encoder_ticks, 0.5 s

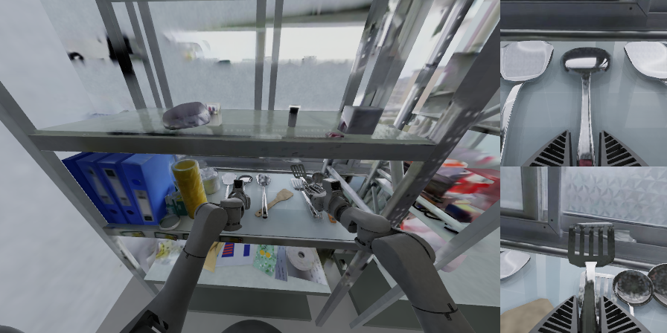R joints -70 -22 12 -143 24 -52 -3, 597 -275 104, 94 8 -33, 11 -99 10, 20. L joints 47 4 22 -126 -37 66 48, 624 57 24, 83 -5 -56, -6 -100 0, 26. Base. Camera 52 22 541, 87 -1 -50, -1 -100 1
1253,1799,2180,422,2319,1457,2011,20,2577,2088,2302,615,1629,2802,2590,26,0,0,2048

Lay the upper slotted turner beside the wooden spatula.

1253,1799,2180,422,2319,1457,2011,0,2581,2091,2303,617,1631,2796,2588,42,0,0,2048
